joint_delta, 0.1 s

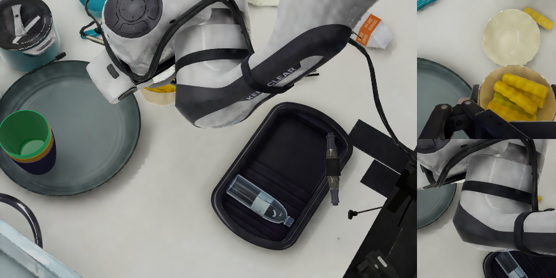R joints -14 38 18 -108 -44 144 -77, 641 2 80, 11 -23 -97, -92 -39 -1, 83. Camera 301 405 1048, 21 -34 -92, -85 -53 0

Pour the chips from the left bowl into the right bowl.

R464523529529558487445460
